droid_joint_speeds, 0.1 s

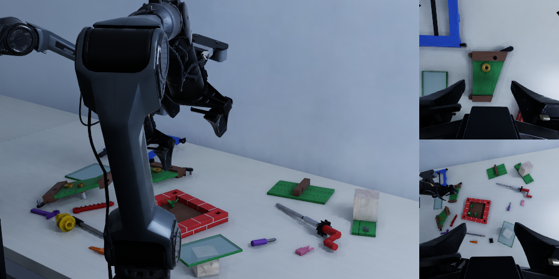R joints 34 69 -59 -9 55 35, 267 -169 257, 51 17 -84, 4 -98 -17, 100. L joints -23 126 -89 12 43 -36, 460 148 57, 32 5 -94, 12 -99 -1, 100. Camera -577 -894 577, 73 61 -31, 64 -77 0

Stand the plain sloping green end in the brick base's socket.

[0.00, 0.00, 0.00, 0.00, 0.00, 0.00, 0.00, 0.00, -0.04, 0.05, 0.00, -0.01, 0.00, 0.00]
